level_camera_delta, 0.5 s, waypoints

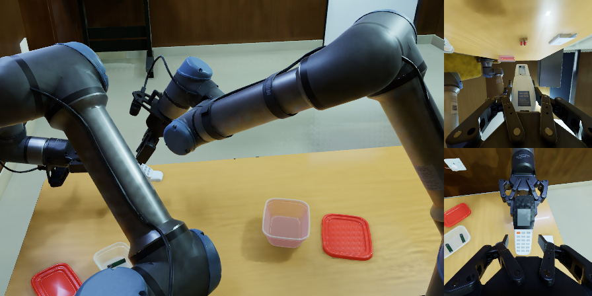R -226 637 1009, -55 83 2, 2 -1 100, 70. L -294 634 1012, 99 10 -3, 3 0 100, 54. Camera 775, 0 51 86, 100 0 0

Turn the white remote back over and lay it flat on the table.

R526564505499497447499 L445523462425489511460
